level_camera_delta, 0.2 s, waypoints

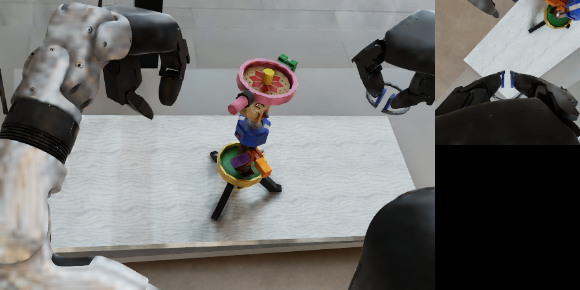R 292 501 505, -2 100 -4, -81 0 59, 15, tips -19 88 122, -17 111 114, -53 60 56. L -6 484 436, 18 95 -24, 60 8 79, 22, tips 2 67 127, 1 96 130, 42 40 58. Camera 780, 11 78 62, 99 -14 0

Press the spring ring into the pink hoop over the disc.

R458454476496490501485t500500500i500500500m500500500 L465525475499502500505t500501500i500499500
